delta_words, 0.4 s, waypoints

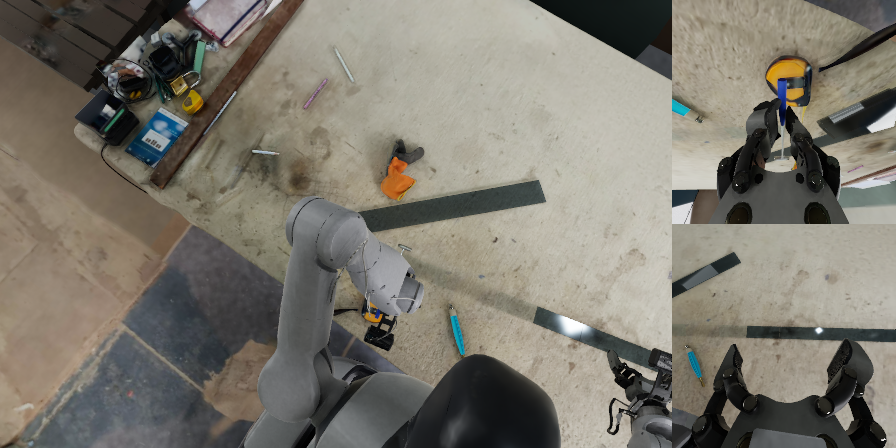R 675 1172 7, 27 61 75, 94 1 -35, 121. L 123 1342 157, -3 100 2, -93 -4 36, 5. Camera 1413, 0 96 27, 100 0 0

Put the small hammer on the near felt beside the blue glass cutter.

L right 45 down 1 near 47 ccw 4 close 5
